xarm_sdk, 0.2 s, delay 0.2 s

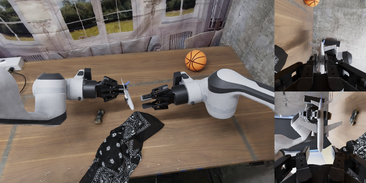R 508 -99 201, -4 99 -12, 2 -12 -99, 48. L 587 -18 191, -4 -99 -13, 7 -13 99, 15. Camera 106 -13 791, 61 -8 -79, -13 -99 0
right.set_servo_cartesian([508.0, -99.2, 201.3, -96.8, -1.0, 2.4])
right.set_gripper_position(477)
left.set_servo_cartesian([587.1, -17.8, 191.4, 97.4, 4.2, -1.6])
left.set_gripper_position(154)

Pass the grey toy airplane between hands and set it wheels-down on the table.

right.set_servo_cartesian([506.0, -69.5, 197.9, -97.3, 0.1, 2.9])
right.set_gripper_position(406)
left.set_servo_cartesian([587.4, -17.8, 191.5, 97.2, 4.2, -1.7])
left.set_gripper_position(2)
